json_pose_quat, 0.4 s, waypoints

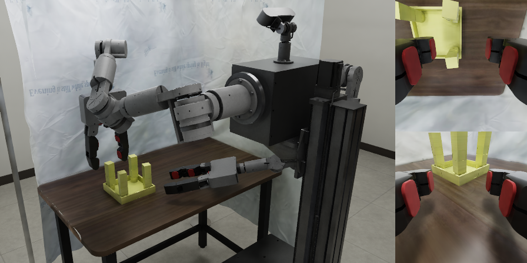R 361 227 53, 68 69 -24, 71 -71 -2, 106. L 497 434 162, 1 1 -100, 5 100 1, 106. Camera -774 1028 784, 72 -60 -34, -64 -77 0
{"right": {"position": [0.361, 0.227, 0.053], "rotation": [0.243, -0.728, -0.296, -0.569], "gripper": 0.106}, "left": {"position": [0.497, 0.434, 0.162], "rotation": [0.004, 0.023, 1.000, 0.003], "gripper": 0.106}}

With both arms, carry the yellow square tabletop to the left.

{"right": {"position": [0.360, 0.226, 0.053], "rotation": [0.246, -0.728, -0.297, -0.567]}, "left": {"position": [0.496, 0.434, 0.168], "rotation": [0.002, 0.021, 1.000, 0.008]}}
